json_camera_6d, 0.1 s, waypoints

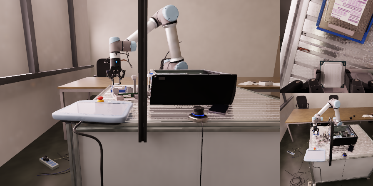R -169 -74 1229, 4 100 7, 96 -6 29, 44. Camera 255, 0 -98 -20
{"arm": {"position": [-0.169, -0.074, 1.229], "rotation": [-0.289, -0.053, 0.956, 0.956, -0.062, 0.286], "gripper": 0.044}}

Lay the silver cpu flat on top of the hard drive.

{"arm": {"position": [-0.178, -0.064, 1.342], "rotation": [-0.290, -0.069, 0.954, 0.956, -0.063, 0.286], "gripper": 0.004}}
